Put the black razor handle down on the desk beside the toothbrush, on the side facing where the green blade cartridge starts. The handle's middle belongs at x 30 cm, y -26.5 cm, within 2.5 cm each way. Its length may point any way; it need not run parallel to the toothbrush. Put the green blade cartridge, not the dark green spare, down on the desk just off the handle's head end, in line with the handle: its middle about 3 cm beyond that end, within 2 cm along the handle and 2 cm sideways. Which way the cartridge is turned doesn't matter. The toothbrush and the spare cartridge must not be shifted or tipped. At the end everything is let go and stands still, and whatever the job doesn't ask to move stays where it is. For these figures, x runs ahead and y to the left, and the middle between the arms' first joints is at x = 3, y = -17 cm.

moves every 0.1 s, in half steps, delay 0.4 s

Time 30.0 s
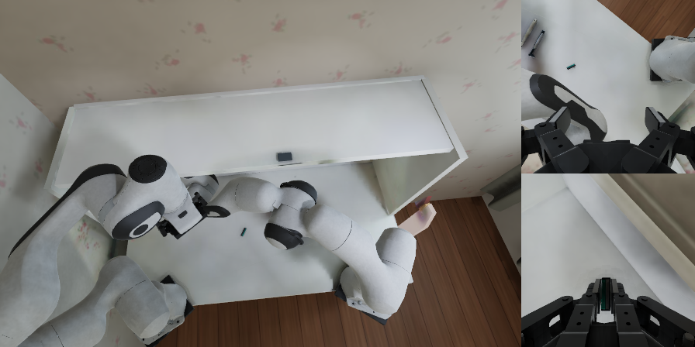C562 R395798393460589523552501585010e517706326 L441704318499600500426500433085e363662231

R590484470502522500490
R594482470502520500490
R596482470502522502490
R604484469502524502490
R585484474502520502490
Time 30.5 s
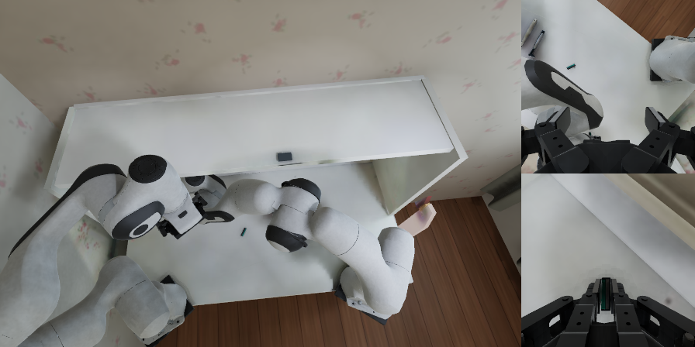C562 R408800389465589528564501577010e519695321 L441704318499600500426500433085e363662231

R586482472502520504490
R587480474502522504490
R596482474504524504490
R577482479504518504490
R579482477504520504490
